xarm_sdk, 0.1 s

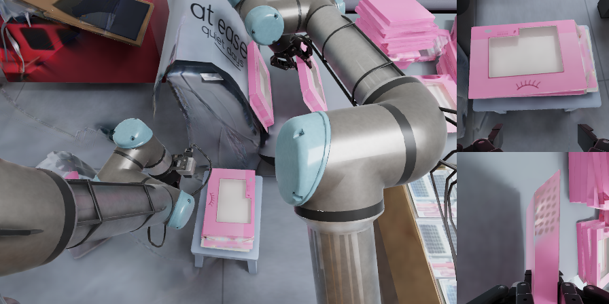R 781 -187 154, -1 -66 -75, 0 -75 66, 28. L 452 174 -44, -3 -26 -97, -99 13 0, 88. Camera 108 29 758, 52 2 -86, 1 -100 -1
right.set_servo_cartesian([781.0, -187.1, 154.0, 138.8, 0.3, -0.2])
right.set_gripper_position(274)
left.set_servo_cartesian([452.0, 174.0, -44.3, -179.7, -14.9, -97.5])
left.set_gripper_position(850)

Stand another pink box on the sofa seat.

right.set_servo_cartesian([780.8, -184.8, 150.6, 140.1, 0.4, 0.3])
right.set_gripper_position(269)
